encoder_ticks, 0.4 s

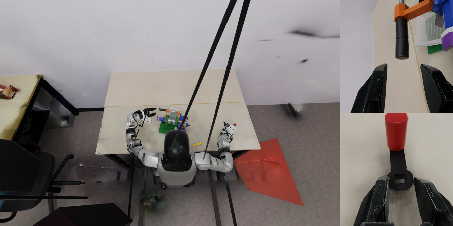R joints -2 -53 -1 6 74 16 -41, 281 -421 27, 60 -59 -55, -70 -72 1, 24. L joints -45 50 -4 37 -1 -53 -65, 367 151 172, 49 -80 -35, -49 8 -87, 32. Camera -179 24 1119, 49 2 -87, 1 -100 -1
2027,1443,2033,2111,2895,2225,1578,24,1535,2616,1999,2466,2042,1444,1308,32

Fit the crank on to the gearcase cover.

2109,1439,2052,1932,2884,2233,1576,0,1535,2616,1999,2466,2042,1444,1308,32
